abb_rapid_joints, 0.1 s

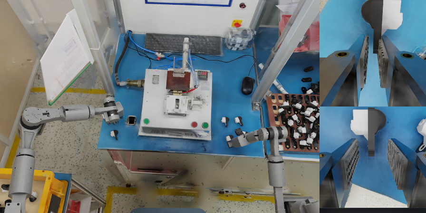R joints -83 96 105 -112 16 103 -13, 441 -312 32, 24 8 -97, 33 -94 0, 31. L joints 11 71 10 -73 -79 58 -103, 553 273 30, 16 10 -98, 51 -86 0, 10. Camera 0 17 1302, 45 2 -89, 1 -100 -2
T_ROB_R: MoveAbsJ [-83.2,96.0,104.5,-112.2,16.4,102.5,-12.6], vmax, fine, tool0;
T_ROB_R: g_MoveTo 31.4;
T_ROB_L: MoveAbsJ [10.6,70.9,10.1,-72.6,-79.4,58.4,-102.7], vmax, fine, tool0;
T_ROB_L: g_MoveTo 9.6;

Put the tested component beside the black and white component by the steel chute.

T_ROB_R: MoveAbsJ [-83.4,95.9,104.4,-112.2,16.2,102.3,-12.6], vmax, fine, tool0;
T_ROB_R: g_MoveTo 33.6;
T_ROB_L: MoveAbsJ [10.9,70.7,9.9,-71.9,-80.4,58.0,-101.5], vmax, fine, tool0;
T_ROB_L: g_MoveTo 4.2;
